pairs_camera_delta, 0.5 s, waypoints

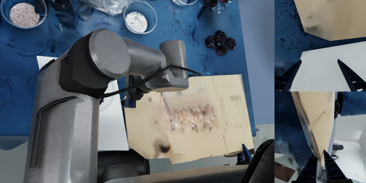R 463 247 987, 10 -82 57, 37 -50 -78, 16. L -60 -17 789, -52 15 84, 0 98 -18, 101. Camera 834, 31 -17 -94

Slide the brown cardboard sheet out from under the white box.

R: position x=+5 y=+2 z=+3 rotation rx=-0.8 ry=+0.2 rz=+0.5 grip=-16 | L: position x=+0 y=+0 z=+0
